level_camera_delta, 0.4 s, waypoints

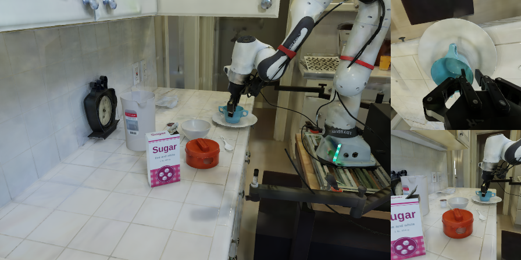R 168 459 1242, -8 96 26, -41 21 -89, 28. Camera 523, 0 40 92, 100 -1 0

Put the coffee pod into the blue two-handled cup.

R486448487499499499504
